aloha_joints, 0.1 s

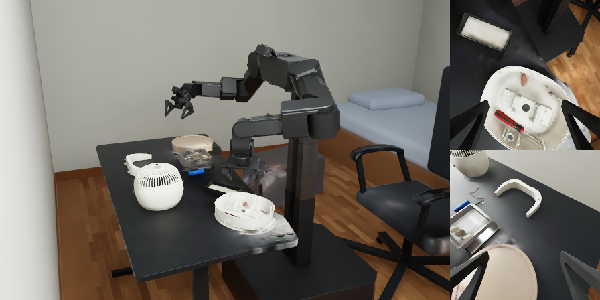R joints 8 56 -17 -89 -62 50 46, 374 -428 174, 61 50 -61, 63 -77 1, 99. L joints 66 -67 -78 97 -15 -82 31, 315 343 140, -23 -38 -90, -86 51 1, 100. Camera 908 1746 802, -32 -88 -34, -94 35 0
[1.155, -1.167, -1.358, 1.696, -0.256, -1.432, 0.535, 1.00, 0.135, 0.978, -0.300, -1.546, -1.087, 0.871, 0.810, 0.99]

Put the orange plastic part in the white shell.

[1.161, -1.175, -1.359, 1.702, -0.261, -1.420, 0.548, 1.00, 0.135, 0.978, -0.300, -1.546, -1.087, 0.871, 0.810, 0.99]
